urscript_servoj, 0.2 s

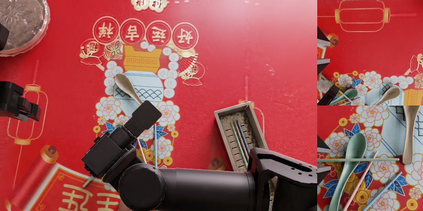R joints -37 -4 89 -96 -122 -40 -82, 262 137 37, 10 13 -99, -62 -77 -16, 22. L joints -52 80 -65 -108 143 59 48, 319 302 162, 0 -25 -97, 0 -97 25, 21. Camera 151 17 851, 29 2 -96, 7 -100 0
servoj([-0.6467, -0.0697, 1.5609, -1.6680, -2.1242, -0.6915, -1.4376]) # right
rq_move(203) # right
servoj([-0.9059, 1.3914, -1.1315, -1.8770, 2.5005, 1.0343, 0.8380]) # left
rq_move(204) # left

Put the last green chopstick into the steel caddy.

servoj([-0.6500, -0.0586, 1.5834, -1.6189, -2.1698, -0.6940, -1.3799]) # right
rq_move(209) # right
rq_move(202) # left
